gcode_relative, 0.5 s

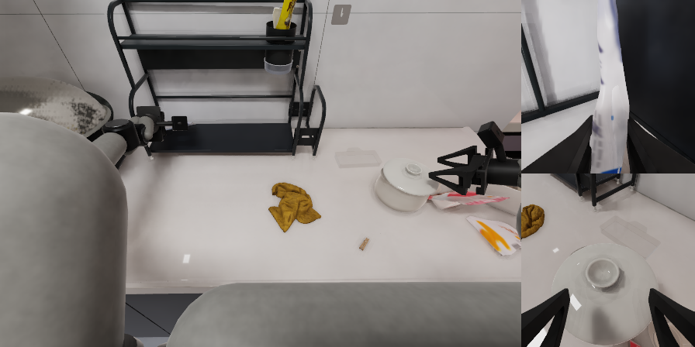R 474 -384 140, 60 64 -48, 74 -68 1, 69. L 714 386 107, 82 4 -57, -57 -2 -82, 27. Base. Camera 62 58 550, 69 0 -72, 0 -100 0

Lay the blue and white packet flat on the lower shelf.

T1 G91 G1 X25.1 Y33.6 Z-23.1 A0.5 B0.1 C0.3 S69.6
T2 G91 G1 X-6.0 Y1.2 Z-12.9 A0.3 B-0.5 C0.1 S64.9
